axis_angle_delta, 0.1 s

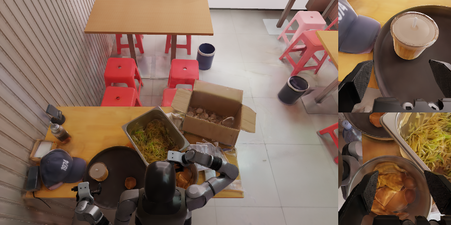R 185 -43 174, 4 60 -80, 100 -8 0, 65. L 97 370 96, 78 13 -61, 17 -98 1, 81. Camera -151 -12 1193, 54 -1 -84, 0 -100 2

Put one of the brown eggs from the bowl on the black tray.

right position: -0.1 -0.6 -0.2; rotation: 0.30 0.01 -0.96 3.8; gripper: 6.5
left position: 0.0 0.0 0.0; gripper: 8.2
